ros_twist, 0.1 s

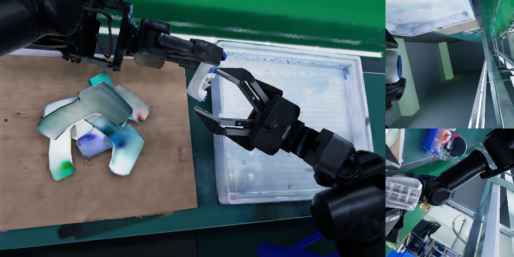R 297 -3 244, 48 87 -8, 81 -41 42, 55. L 371 -33 186, -23 -97 12, -17 16 97, 48. Camera 154 201 697, 18 -35 -92, -7 -94 34

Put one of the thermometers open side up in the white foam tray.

right_twist: {linear: {x: 0.015, y: 0.012, z: -0.001}, angular: {x: 0.00, y: 0.00, z: 0.00}}
right_gripper: {position: 0.054}
left_twist: {linear: {x: 0.000, y: 0.000, z: 0.000}, angular: {x: 0.00, y: 0.00, z: 0.00}}
left_gripper: {position: 0.005}
